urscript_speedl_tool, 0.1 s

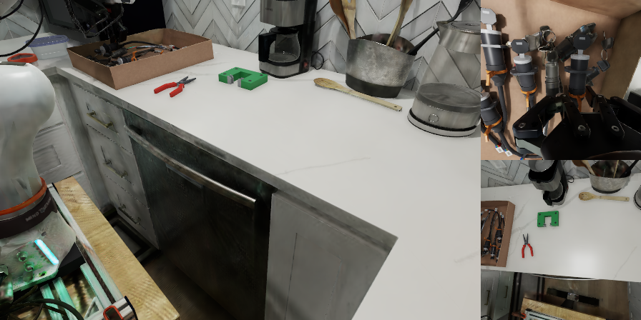R -489 318 1231, -17 97 16, -77 -23 60, 32. Camera 392, -1 58 81, 100 2 0

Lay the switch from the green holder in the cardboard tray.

speedl(in_tool([0.004, -0.007, 0.034, 0.00, 0.00, 0.00]), a=5)
rq_move(255)
